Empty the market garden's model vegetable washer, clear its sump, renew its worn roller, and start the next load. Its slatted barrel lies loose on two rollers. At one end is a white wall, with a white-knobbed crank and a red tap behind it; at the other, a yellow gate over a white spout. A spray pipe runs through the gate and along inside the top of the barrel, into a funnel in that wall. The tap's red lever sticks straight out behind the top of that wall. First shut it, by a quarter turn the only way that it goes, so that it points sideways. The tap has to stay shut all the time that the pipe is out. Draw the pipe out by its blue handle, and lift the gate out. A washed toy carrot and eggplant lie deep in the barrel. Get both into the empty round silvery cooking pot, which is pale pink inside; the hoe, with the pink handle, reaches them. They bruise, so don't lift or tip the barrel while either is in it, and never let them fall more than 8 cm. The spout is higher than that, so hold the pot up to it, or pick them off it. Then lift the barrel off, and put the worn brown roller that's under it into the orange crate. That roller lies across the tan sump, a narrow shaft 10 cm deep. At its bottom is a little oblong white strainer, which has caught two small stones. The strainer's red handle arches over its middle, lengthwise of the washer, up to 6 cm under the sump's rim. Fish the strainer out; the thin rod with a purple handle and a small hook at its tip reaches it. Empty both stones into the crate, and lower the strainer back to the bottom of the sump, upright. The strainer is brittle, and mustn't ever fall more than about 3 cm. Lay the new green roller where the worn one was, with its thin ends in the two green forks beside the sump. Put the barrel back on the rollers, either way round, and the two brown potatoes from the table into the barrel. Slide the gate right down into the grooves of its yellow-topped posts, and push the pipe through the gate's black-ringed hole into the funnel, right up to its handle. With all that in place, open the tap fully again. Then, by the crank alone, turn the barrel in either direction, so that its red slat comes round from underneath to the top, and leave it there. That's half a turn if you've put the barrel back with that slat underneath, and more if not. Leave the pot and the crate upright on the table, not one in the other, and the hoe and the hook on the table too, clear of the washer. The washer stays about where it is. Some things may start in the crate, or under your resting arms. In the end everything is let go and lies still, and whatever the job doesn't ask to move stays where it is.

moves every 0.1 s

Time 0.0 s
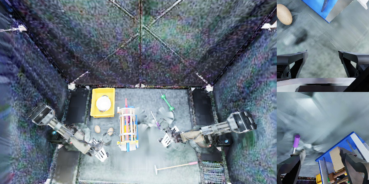C563 R542779303454587517432478430065 L446780279524597510433509574066

L502492510500496500460
L504483521501493501460
L507470537501487501460
L511460546500483500468
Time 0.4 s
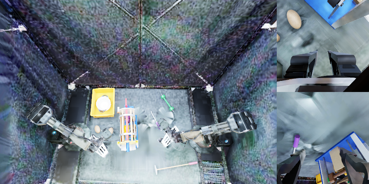C563 R542779303454587517432478430065 L446775287521597514426507567012

L514456552500481500480
L515455553500481500500
L517455553500481500500
L519457554501480500500
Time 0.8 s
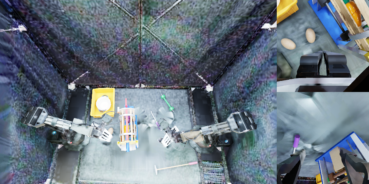C563 R542779303454587517432478430065 L451761305516597519413505548000

L519464547500483501500
L518470541500486501500
L517474536500487500500
L513481525500491500500
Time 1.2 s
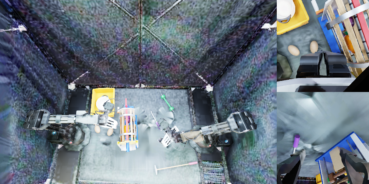C563 R542779303454587517432478430065 L456752318510597522405503532000

L514481526500492500500
L515480530500491500500
L517477536499489499500
L513482528499491499500
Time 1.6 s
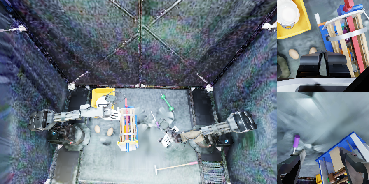C563 R542779303454587517432478430065 L461746328506597522402501521000

L513484529500491499500
L515484532500491499500
L517483538500489500500
L512486530500492500500
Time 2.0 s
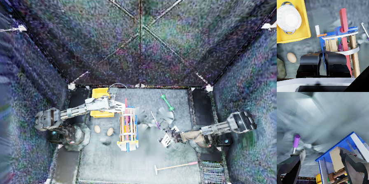C563 R542779303454587517432478430065 L466742338503597523400500510000

L512492529499493500500
L513495528499493501500
L513497530499492501500
L511496527500493501500
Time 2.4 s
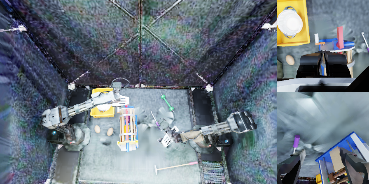C563 R542779303454587517432478430065 L470743346497598521400497501000

L509495521500495500500
L507495517501496500500
L505495515501497499500
L504496514501497499500
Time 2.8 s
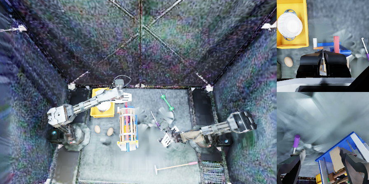C563 R542779303454587517432478430065 L473743351495598521400495497000

L503496512500497499500
L503495511500497499500
L503495510
L502494509501498498500
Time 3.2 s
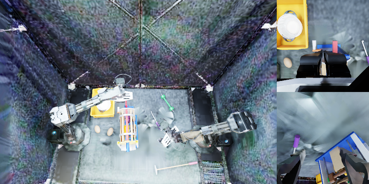C563 R542779303454587517432478430065 L474744353493598520400494495000

L502494509501498498500
L502494508
L501494507
L500493506
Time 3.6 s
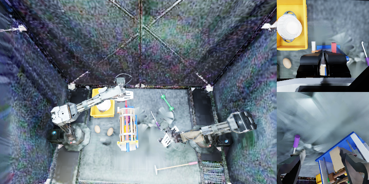C563 R542779303454587517432478430065 L475745354493598520400494495000

L499493505
L499493505
L500493505
L499493505
L499493504
L499492504
L500492505
L500492505
L499493504
L499493505
L499493504
L498493504
L499493505
L499493504
L499493504
L499493505
L499493504
L499493504
L499493504
L499493504
L499493504
L498493504
L499493504
L497501506
L496509507
L496514507
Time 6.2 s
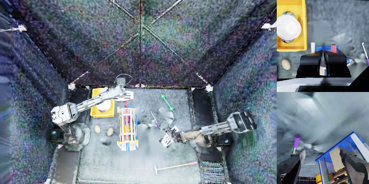C563 R542779303454587517432478430065 L475748355492598520400493495000

L497514506
L503506506
L509499506501498498500
L514496506
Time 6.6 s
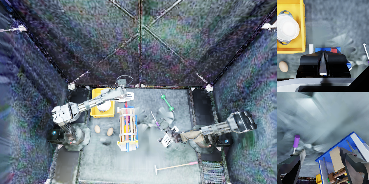C563 R542779303454587517432478430065 L476752356492598520400493494000

L518493506
L521493503
L522493499
L522492494
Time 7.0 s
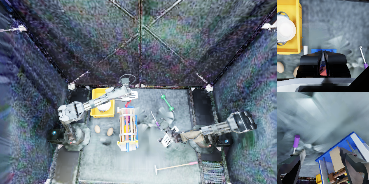C563 R542779303454587517432478430065 L482752358491597521401492492000

L520492491
L514492492
L511492492
L510492492
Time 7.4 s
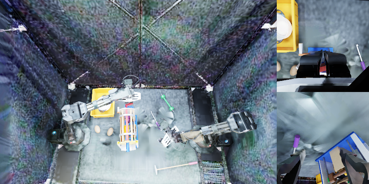C563 R542779303454587517432478430065 L486752356491597521401493492000

L510492491
L509492491
L506492494
L505491494
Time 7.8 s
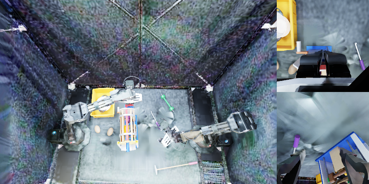C563 R542779303454587517432478430065 L487753354491597521401493492000

L505491493
L506491491
L506491491500501497500
L506492492500501497500
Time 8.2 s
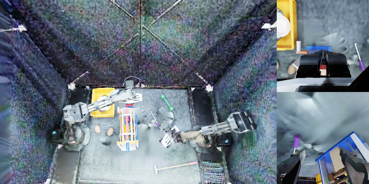C563 R542779303454587517432478430065 L488752354491597521401493492000

L506492492500501497500
L505492492500501497500
L505492492500502497500
L505492492500502497500
L504492492499502498500
L505492492
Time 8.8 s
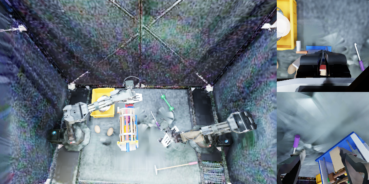C563 R542779303454587517432478430065 L488752354491597521401493491000

L505492492500502497500
L505492492500502497500
L504492492500502497500
L504492492500502497500
L504492491499502498500
L503492491
L503492492500502497500
L504492492500502497500
L504492492
L503493492
L503492492
L503492492
L503491492
L503492492
L503493492
L503491492
L503491492499502498500
L503493492
L502487497
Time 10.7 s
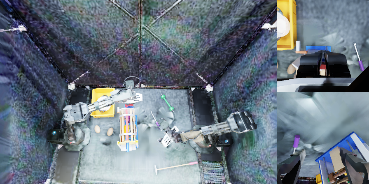C563 R542779303454587517432478430065 L488752354491597521401493491000

L501481503500502497500
L501466504500502497500
L501454506
L497454496499500496500
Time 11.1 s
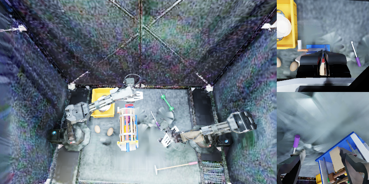C563 R542779303454587517432478430065 L489743353492598520400493493000

L494460487498500495500
L493470475497500493500
L492474465497501490500
L492478458497502489500
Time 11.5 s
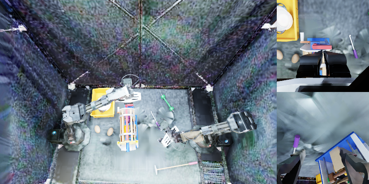C563 R542779303454587517432478430065 L487737345497599516400498493000

L492484457497502489500
L491488457496501489500
L491489457496501489500
L493490471497501492500
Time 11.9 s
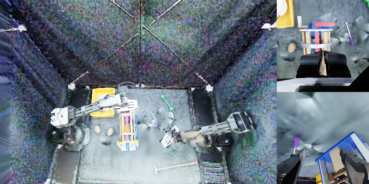C563 R542779303454587517432478430065 L485735331507599512400508495000

L493492472497502492500
L492494467496501492500
L491493460495501490500
L494493470497502492500
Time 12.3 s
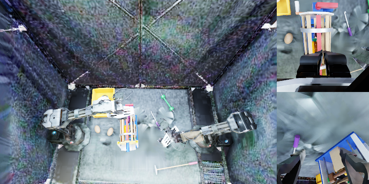C563 R542779303454587517432478430065 L482735319515599508401515495000

L494494471497502492500
L493496468496501491500
L492496459495502490500
L494496471496502492500
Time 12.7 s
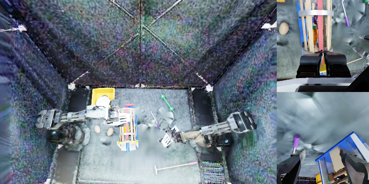C563 R542779303454587517432478430065 L480735308524597503403524496000

L494497471495502492500
L494499469494501491500
L493499460494502490500
L495497470496503492500
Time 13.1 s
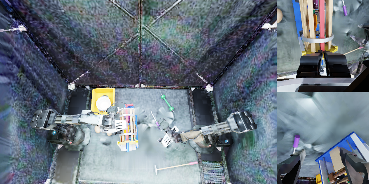C563 R542779303454587517432478430065 L478736297532595497405532496000

L496501471495503493500
L496504469494502491500
L496505462493503490500
L497502472495503493500
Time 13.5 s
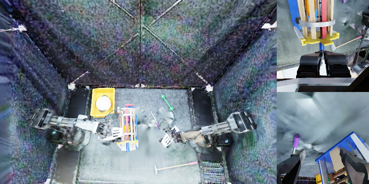C563 R542779303454587517432478430065 L477738286540591491408540497000

L502507481496502495500
L505511486497500495500
L506512486497501495500
L504509487497501496500
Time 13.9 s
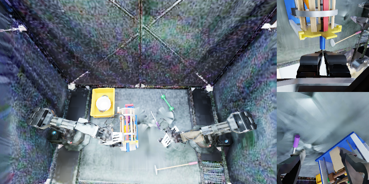C563 R542779303454587517432478430065 L478743281544589487410544496000

L503505492498501497500
L504504496
L504505498
L504505499
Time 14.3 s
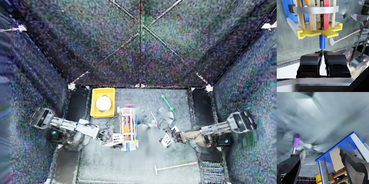C563 R542779303454587517432478430065 L479745280546588486411546496000

L504505499
L505505499
L504505500
L504504500
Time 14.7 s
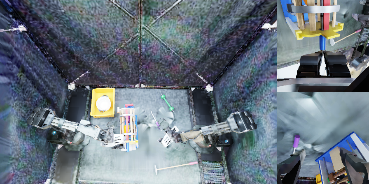C563 R542779303454587517432478430065 L480747280546588486411546496000

L503504500
L503502501
L502501501
L502499501
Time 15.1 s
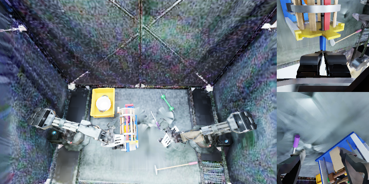C563 R542779303454587517432478430065 L481748279545588486411545496000

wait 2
L502499501
L502499501
L501499501
L501499501
L502498501
L501498501
L502498501
L501498501
L501499501
L501498501
L501499501
L501499501
L501498502
L501498501
L501498501
L501499502
L501499502
L501498501
L501498501
L501498501
L502501501500500499540
L503504501500500499540
L504507501500500499532
L504508501500500500511
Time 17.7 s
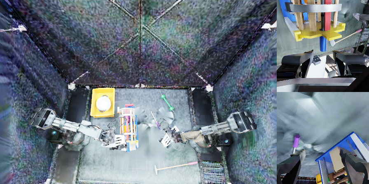C563 R542779303454587517432478430065 L481749279546588486411546496040

L505510502
L505511502
L507511502
L507511502
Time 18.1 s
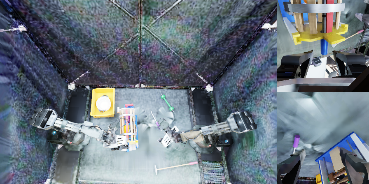C563 R542779303454587517432478430065 L483753279546588485411545496041

L506509503
L505508503
L505507503
L505506502
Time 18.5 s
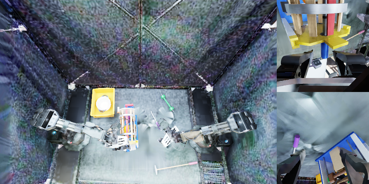C563 R542779303454587517432478430065 L484756279545588485411545496041

L505505503
L504505503
L504504503
L503502502
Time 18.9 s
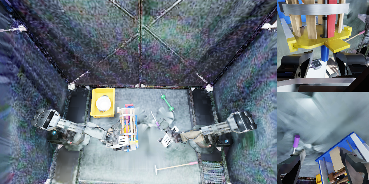C563 R542779303454587517432478430065 L485758279545588485411545496041

L502501502
L502499502
L502499502
L502500503
L501500502
L501499502
L501498502
L501499502
L501499502
L501499502
L501499502
L501499502
L501499502
L501499502
L501499502
L501499502
L501499502
L501499502
L501498502
L501499502
L501499501
L501499502
L501499502
L501499501
L501499502500499499460
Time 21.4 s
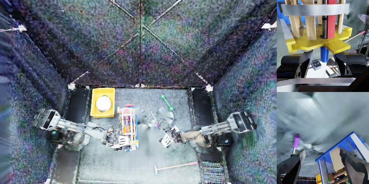C563 R542779303454587517432478430065 L486758279546588486411545496034

L500499502500499499460
L501499501500499500473
L499499501500499500483
L499499501500499500483
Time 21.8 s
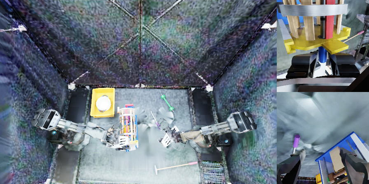C563 R542779303454587517432478430065 L486758279547587486412546496018

L499499501500500500483
hold
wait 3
R502500497502494499467 L500499492
R505500495504488498467 L500498484
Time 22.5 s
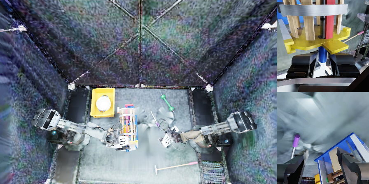C563 R542779303454587517435480427045 L486758279547587486412547496018

R507500491505483497479 L501498471
R510501490505480497500 L502496460
R510502488505480497500 L502497452
R509501489505482497500 L502495450
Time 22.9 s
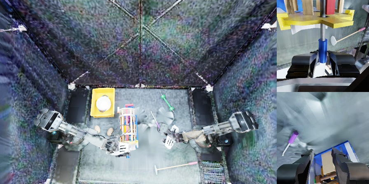C563 R544779301453587512453487413033 L487758269546588487411546495018

R508502490504485498500 L502495455
R509502490503485498500 L502495456
R509503491504485498500 L503494454
R508502491503486498500 L503493457
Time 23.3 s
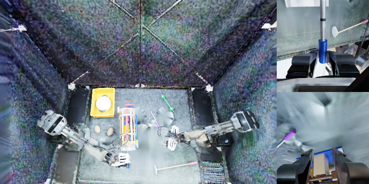C563 R547779299453588508470493405033 L487758255546588487411545496018

R508502490503486498500 L503493455
R509502490504485498500 L503494454
R508503491504486498500 L503492457
R509503490504485498500 L503493457
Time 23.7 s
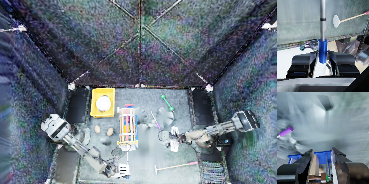C563 R549778297454588505487498401033 L488759242545588487411545496018

R510503490504484497500 L504491455
R510503491503486497500 L503492458
R509503491503486498500 L502491456
R509503491504485498500 L503491455
